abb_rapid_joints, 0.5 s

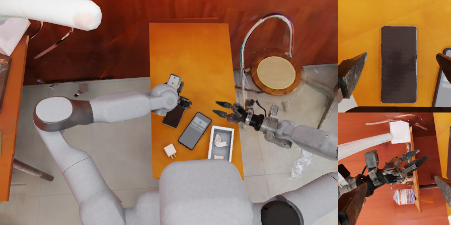R joints -151 -22 69 96 146 -19 -56, 450 -135 160, 40 91 0, 0 0 -100, 87. L joints -37 -61 81 -104 -137 27 -50, 515 14 94, 38 -18 -91, -43 -90 0, 87. Camera -11 52 1273, 37 0 -93, -3 -100 -1
T_ROB_R: MoveAbsJ [-151.0,-22.3,69.5,95.7,146.1,-19.0,-55.7], vmax, fine, tool0;
T_ROB_R: g_MoveTo 87.4;
T_ROB_L: MoveAbsJ [-36.7,-60.7,80.8,-104.0,-136.5,27.2,-50.1], vmax, fine, tool0;
T_ROB_L: g_MoveTo 87.1;

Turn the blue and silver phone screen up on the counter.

Stop;
